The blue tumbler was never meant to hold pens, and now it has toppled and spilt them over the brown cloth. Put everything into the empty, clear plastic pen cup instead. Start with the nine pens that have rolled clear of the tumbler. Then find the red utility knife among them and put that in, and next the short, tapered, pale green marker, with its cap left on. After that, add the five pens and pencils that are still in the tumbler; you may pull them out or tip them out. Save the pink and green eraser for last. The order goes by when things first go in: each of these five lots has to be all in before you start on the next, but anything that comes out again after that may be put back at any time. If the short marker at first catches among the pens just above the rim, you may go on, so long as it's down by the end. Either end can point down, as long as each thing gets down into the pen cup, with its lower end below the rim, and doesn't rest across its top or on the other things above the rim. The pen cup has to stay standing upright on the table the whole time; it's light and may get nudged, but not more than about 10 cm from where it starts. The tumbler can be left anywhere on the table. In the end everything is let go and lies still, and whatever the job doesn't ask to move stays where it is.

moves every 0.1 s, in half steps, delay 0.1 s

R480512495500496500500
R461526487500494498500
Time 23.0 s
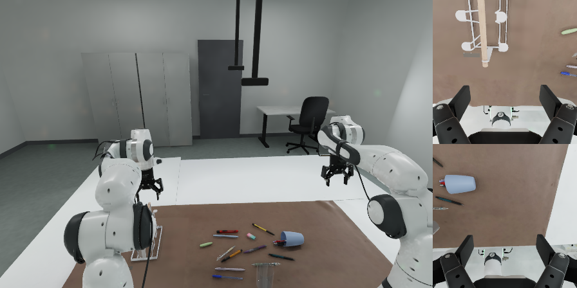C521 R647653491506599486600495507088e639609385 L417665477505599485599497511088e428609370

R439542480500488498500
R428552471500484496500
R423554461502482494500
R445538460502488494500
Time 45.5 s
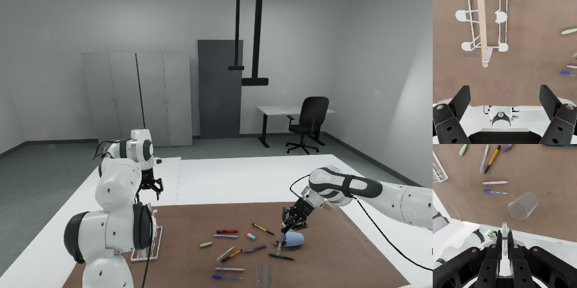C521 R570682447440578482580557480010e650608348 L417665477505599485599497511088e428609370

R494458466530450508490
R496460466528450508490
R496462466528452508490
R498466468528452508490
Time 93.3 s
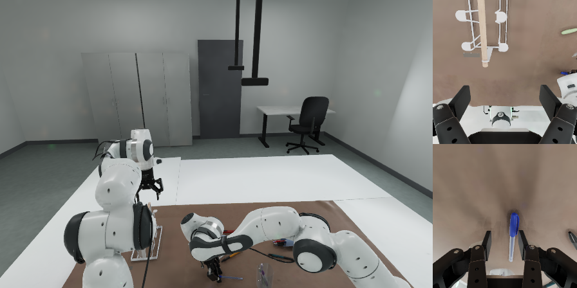C521 R502743440540591492512503599042e577645396 L417665477505599485599497511088e428609370

R498518528508500495500
R498516522506500496500
R497512514
R499504508
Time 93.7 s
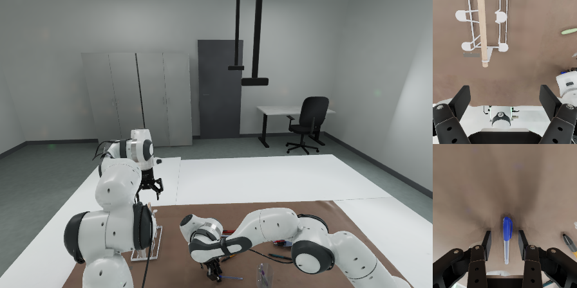C521 R502745443541591495512500599042e576646397 L417665477505599485599497511088e428609370

R502504504
R504504502
R504504500
R504504500
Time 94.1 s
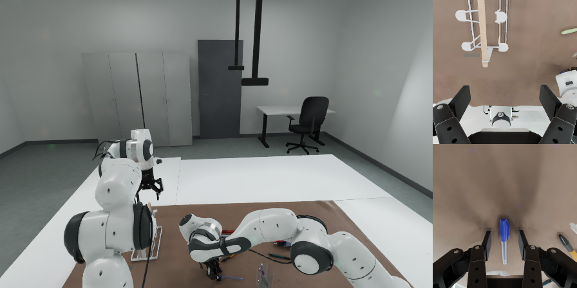C521 R501745444542591496512499599042e576647397 L417665477505599485599497511088e428609370

R504508498
R504510498
R504510498498500500460
R504510498498500500460
R504510498498500500460
R504508498498500500473
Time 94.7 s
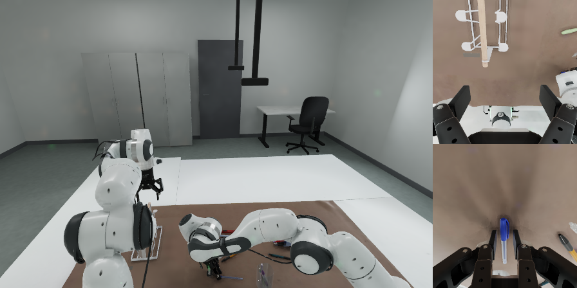C521 R501744444542591496512499599019e576647397 L417665477505599485599497511088e428609370

R504508498498500500489
R502506498498500500493
R502506498498500500493
R502506498498500500493
R502506498
R502506498
R502506498
R502506498
R502492498
R504476498498498502493
R506434496491494509493
R510392495487492515493
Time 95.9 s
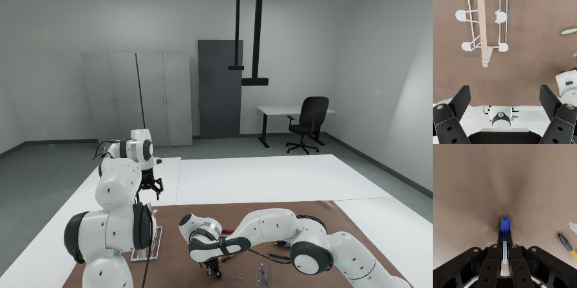C521 R501744444542591496512499599007e576647397 L417665477505599485599497511088e428609370

R521350489480486527493
R533324480474482534493
R536362470474486528493
R553368460474484530493
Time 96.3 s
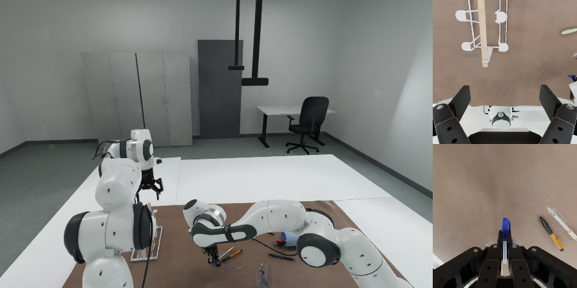C521 R501727448533594494506505600007e582640397 L417665477505599485599497511088e428609370

R559374452472482534493
R570370449469478540493
R580358449469476546493
R590360450473476548493
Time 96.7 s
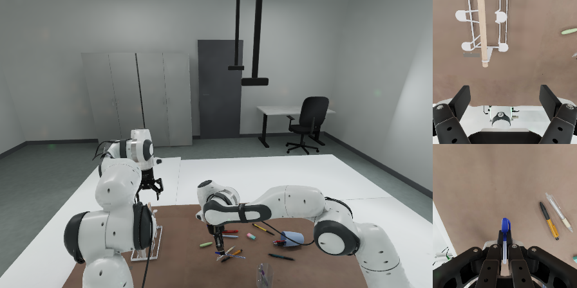C521 R506709446519597485496516599007e594627395 L417665477505599485599497511088e428609370

R596368446474476550493
R598384443476476552493
R600398441478476553493
R600414443480478553493
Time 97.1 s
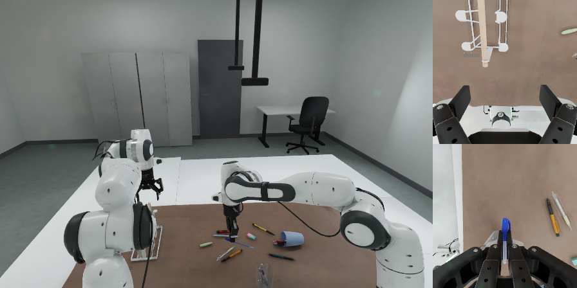C521 R517690444500597474480526594007e611615389 L417665477505599485599497511088e428609370

R600424445482480555493
R596438446484480557493
R594446446484480557493
R590458448486482557493
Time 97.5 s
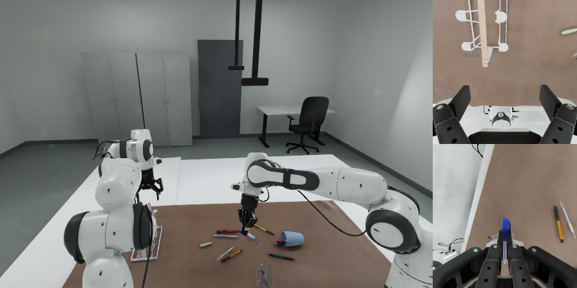C521 R529679442481591464463527589007e625609380 L417665477505599485599497511088e428609370

R586466448488484559493
R580474447488484559493
R576480445490484559493
R568490447490484561493
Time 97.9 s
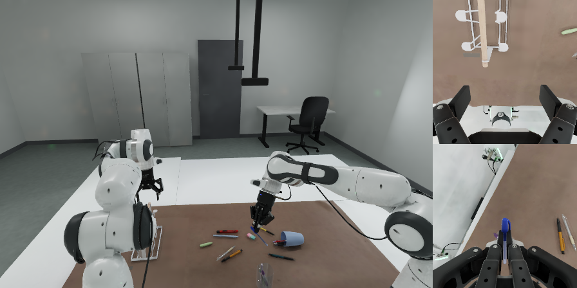C521 R540674440463582456448521583007e634606373 L417665477505599485599497511088e428609370

R560494448492486560493
R543496453493492548493
R533498456493494546493
R523498457495494544493
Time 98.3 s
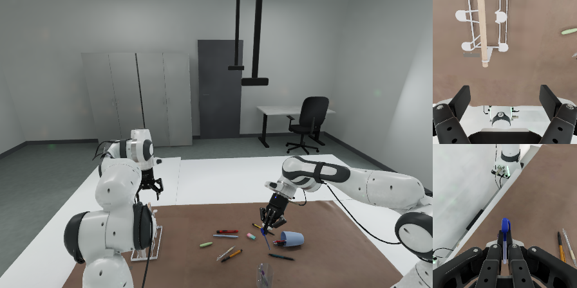C521 R548676438450571450439511578007e640606369 L417665477505599485599497511088e428609370

R519498459495494542493
R519496463496498536493
R514494465496500532493
R510494467498500528493
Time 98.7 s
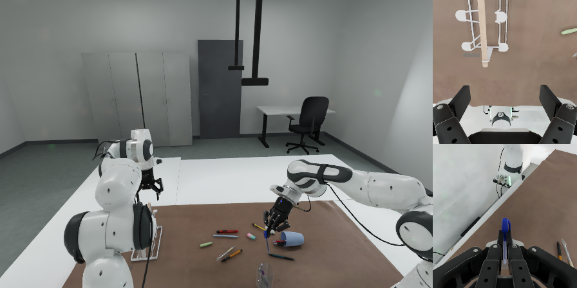C521 R550678437443563447435504576007e641606369 L417665477505599485599497511088e428609370

R510496467498500528493
R508496468498500528493
R508492470496502524493
R506488472497504520493
